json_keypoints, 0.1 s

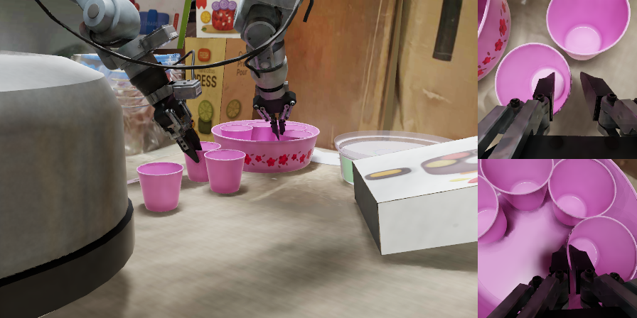R 553 -15 67, 48 19 -86, 57 -81 14, 5. L 322 9 63, 35 -37 -86, -86 -50 -14, 28. Camera -255 -643 291, 70 66 -26, 69 -73 1
{"right": {"points": [495.1, -37.5, 170.1, 545.6, -4.7, 65.5, 560.0, -25.3, 69.1]}, "left": {"points": [279.3, 53.2, 165.7, 301.1, -3.1, 59.3, 342.1, 20.6, 65.9]}}

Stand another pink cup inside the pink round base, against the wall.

{"right": {"points": [495.0, -37.6, 169.5, 541.4, 1.4, 63.9, 564.2, -31.4, 69.5]}, "left": {"points": [279.2, 53.1, 165.8, 313.0, 3.7, 61.3, 330.1, 13.6, 64.0]}}
